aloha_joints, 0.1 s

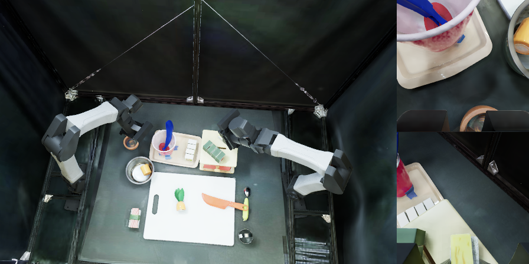R joints -38 79 60 -29 9 9, 190 -161 136, 46 50 -73, 74 -67 0, 33. L joints 59 102 67 -53 24 83, 227 244 29, -23 -34 -91, -85 53 2, 8. Camera -266 -26 1324, 38 -1 -93, 3 -100 2
[1.030, 1.776, 1.166, -0.930, 0.418, 1.456, 0.10, -0.669, 1.386, 1.049, -0.499, 0.153, 0.163, 0.45]

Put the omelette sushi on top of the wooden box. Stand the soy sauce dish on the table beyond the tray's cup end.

[1.031, 1.777, 1.167, -0.916, 0.435, 1.466, 0.00, -0.669, 1.390, 1.048, -0.493, 0.141, 0.162, 0.25]
